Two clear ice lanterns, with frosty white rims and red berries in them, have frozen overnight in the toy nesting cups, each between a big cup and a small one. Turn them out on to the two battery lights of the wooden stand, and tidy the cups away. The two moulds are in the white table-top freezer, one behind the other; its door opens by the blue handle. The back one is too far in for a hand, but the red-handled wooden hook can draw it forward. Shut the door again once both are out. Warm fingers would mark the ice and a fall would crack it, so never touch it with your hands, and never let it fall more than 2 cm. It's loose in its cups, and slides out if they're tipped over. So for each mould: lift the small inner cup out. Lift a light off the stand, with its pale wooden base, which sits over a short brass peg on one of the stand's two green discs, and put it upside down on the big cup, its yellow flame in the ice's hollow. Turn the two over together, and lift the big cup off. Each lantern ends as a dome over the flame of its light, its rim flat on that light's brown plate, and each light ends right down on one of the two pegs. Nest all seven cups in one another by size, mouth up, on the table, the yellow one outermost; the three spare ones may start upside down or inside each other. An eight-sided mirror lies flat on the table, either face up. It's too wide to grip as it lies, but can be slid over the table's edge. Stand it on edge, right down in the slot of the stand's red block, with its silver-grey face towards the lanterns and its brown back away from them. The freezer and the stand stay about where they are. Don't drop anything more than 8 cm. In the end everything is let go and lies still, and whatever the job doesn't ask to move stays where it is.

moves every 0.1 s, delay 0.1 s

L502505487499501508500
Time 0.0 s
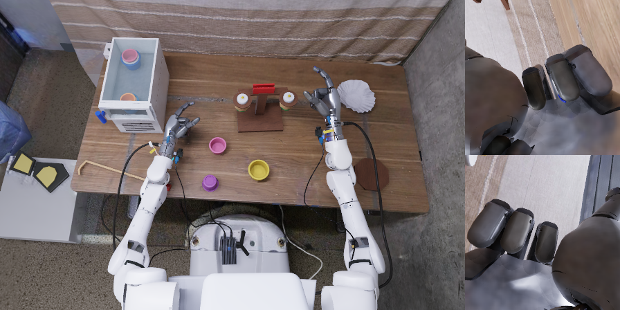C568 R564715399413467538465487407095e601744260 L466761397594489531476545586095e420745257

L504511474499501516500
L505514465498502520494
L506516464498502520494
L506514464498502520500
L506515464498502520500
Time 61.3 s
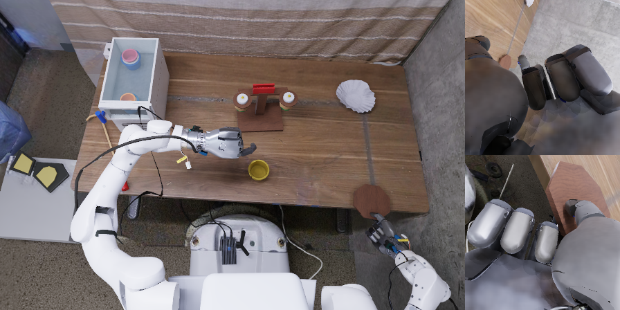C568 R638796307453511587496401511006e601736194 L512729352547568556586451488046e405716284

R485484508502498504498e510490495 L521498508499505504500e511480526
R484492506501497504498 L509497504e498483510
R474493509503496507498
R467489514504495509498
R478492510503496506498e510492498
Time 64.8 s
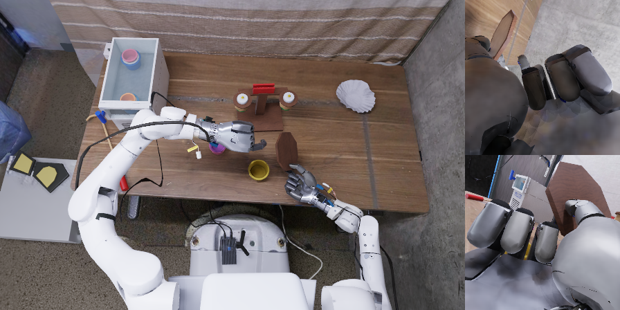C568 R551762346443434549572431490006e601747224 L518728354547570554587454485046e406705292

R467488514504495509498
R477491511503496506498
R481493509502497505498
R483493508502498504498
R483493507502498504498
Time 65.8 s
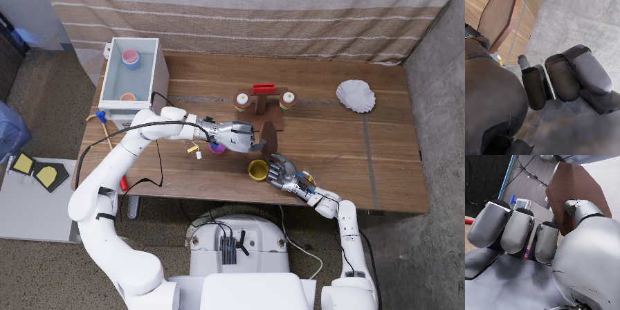C568 R534756353451422539582444492006e595751236 L518728354547570554587454485046e406705292

R493497503501499502498
R494496504501499502498
R496497503
R498498502
hold
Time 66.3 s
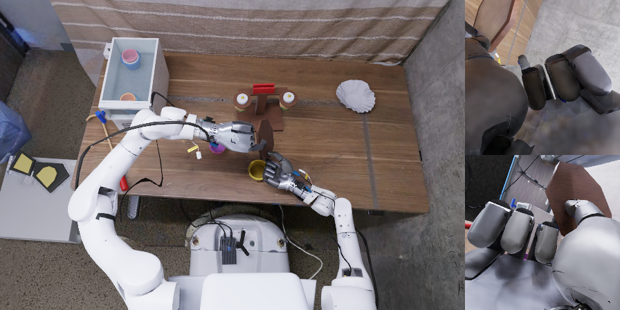C568 R532755354452421538584446493006e594752238 L518728354547570554587454485046e406705293

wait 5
L505508506
L509514512499499501500
L509513510
L507510509
L506511510
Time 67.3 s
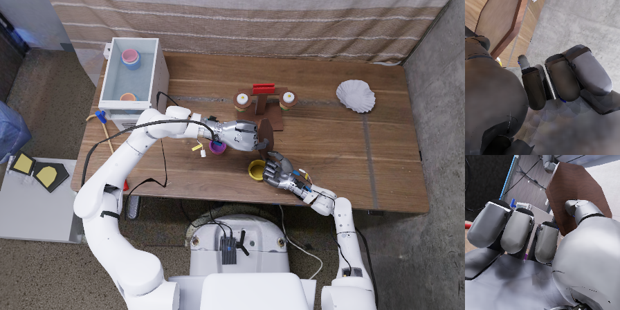C568 R532754354452421537584446492006e594752239 L521733358546571554588454486046e409706295

L507511509
L506509507
L505506505
L504505505
L504505505
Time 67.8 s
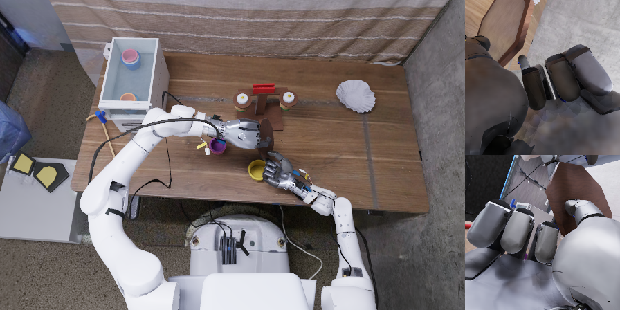C568 R532754354452421537584446492006e594752239 L523736360546571554588454486046e412707297

L504506505
L504506505
L502504503
L501502502
L500501501500500500460
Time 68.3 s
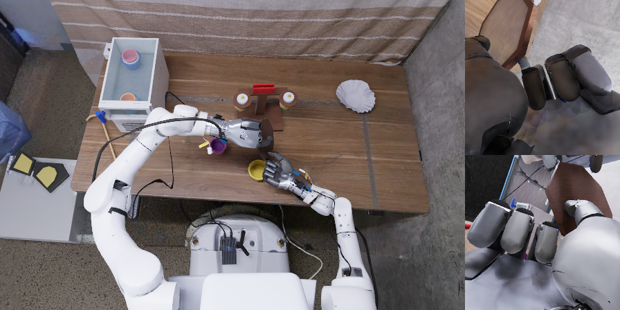C568 R532754354452421537584446492006e594752239 L524738362546571553588454486034e414708298

L500501501500500500460
L500500501500500500482
hold
hold
hold
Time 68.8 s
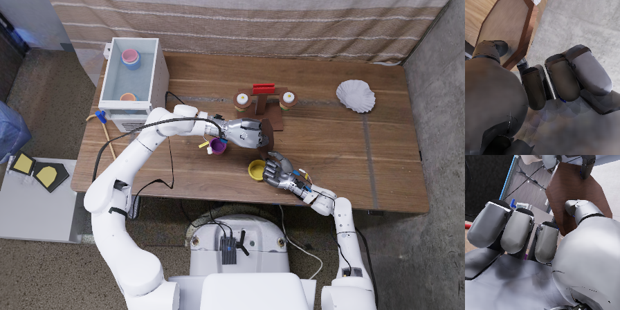C568 R532754354452421538584446492010e594752239 L524738362546571553588454486006e414708298

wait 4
R500500500500500500540
R500500500500500500540
R500500500500500500528
R500500500500500500508
hold
hold
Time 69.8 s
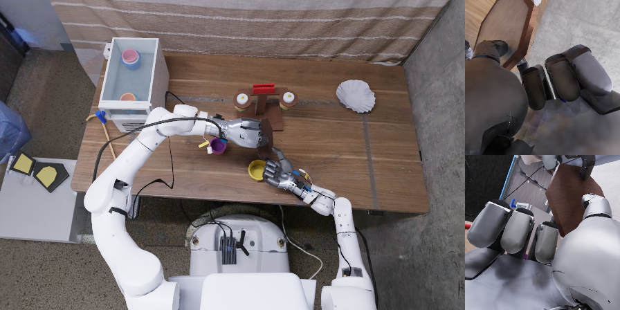C568 R532754354452421537584446492043e594752238 L524738362546571553588454486006e414708298

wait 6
R505511490 L503493509498493499497
R510521481 L506487518495487499497
R510524482 L505487515496489499497
R510524481499500498500 L505487516496489499497
R512525478501500497500 L505486520494485499497
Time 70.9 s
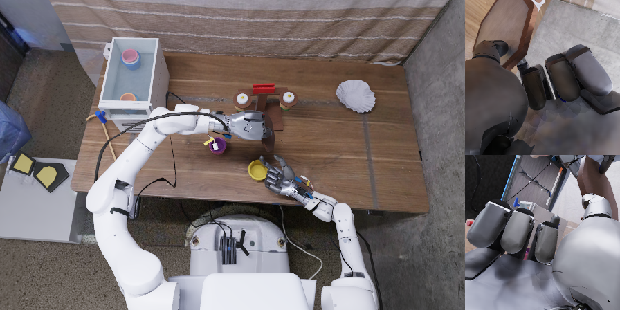C568 R536762346451420536583445492043e596751234 L526733370535575556588453507006e416709298

R510522482 L505488515496489499497
R507512493503501492506 L504487516496488499497
R506504500507502485506 L504485521494484499497
R507499503509502482506 L505481524493482499497
R507497503509502482500 L505482523493482499497
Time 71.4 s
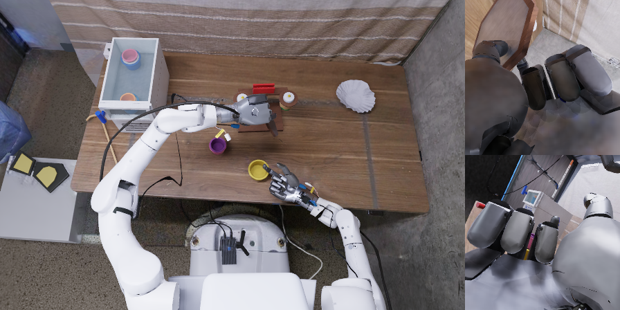C568 R538767344438428531572432486049e600749230 L528726379522580555583455533006e419711299

R507497504510502483506 L504482523494482498497
R508497503510502483505 L503482523494483498497
R507498503509502483507 L502484522493483498497
R507498503509501482505 L502484523493482499497
R506497503509501482505 L503483523494482499497
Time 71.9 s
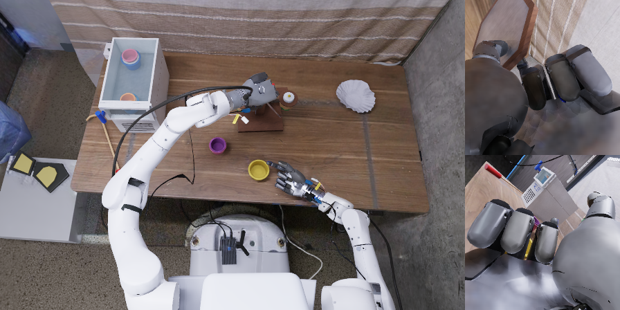C568 R541767346417449523544415471058e606745227 L528718392504587548564461566006e427711303

R507496503510502483500 L504483522494483498497
R506497502510502483506 L503487522493482498497
R506498502509501483505 L501490524493482499497
R506497503509501483500 L502491523493482499497
R506497503509501482500 L502491523493482499497
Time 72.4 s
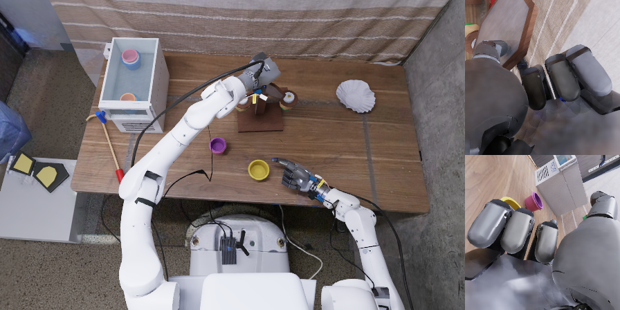C568 R544766348405475519515411457063e611742224 L528713404491593536538470587006e440708308

R505497502509501482506 L503493523493482499497
R505496502510501483506 L503495524493482499497
R504497502510501483508 L503497523493482499497
R504498502509502483506 L503499523493482499497
R504497502509501483505 L504501523493482499497
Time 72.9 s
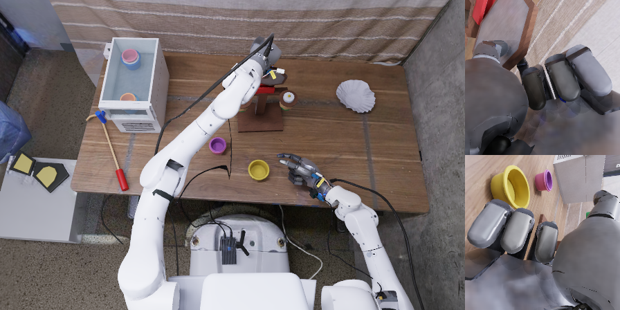C568 R546766349402500520489418445072e615738223 L529711414485596522510480597006e455700312

R504497502509501483500 L504503523493481500497
R503498502509501483506 L503509518494486500497
R501499500508501484505 L503514512496491500497
R499499498505500490500 L499512507498495500497
R500500499505500490500 L499506502
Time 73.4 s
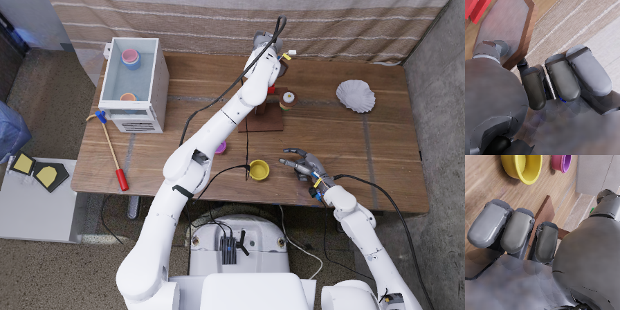C568 R549764351406524524467432434078e618734223 L531716422482598509489489599006e470690313

R503502501507501485500
R502501500508500483500
R501501499508500483500
R501501500508501483505
R500501500508501483505
